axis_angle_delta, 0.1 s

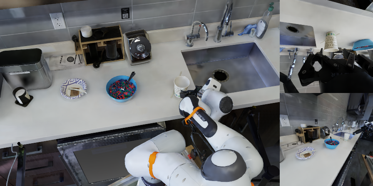R 282 -359 128, 77 -8 -64, 11 99 0, 84. Camera -343 236 1197, 54 -27 -80, -45 -90 0

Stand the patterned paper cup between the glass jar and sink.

position: 0.1 0.0 -0.3; rotation: 0.21 0.98 0.01 0.4; gripper: 8.4
